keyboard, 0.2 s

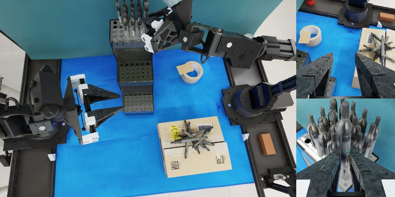R -4 367 342, -70 34 63, 67 0 74, 8. L -76 379 105, 90 34 29, 32 -6 -94, 26. Camera 779, 0 96 29, 100 0 0

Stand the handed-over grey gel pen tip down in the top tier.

R> a1 f2 x8
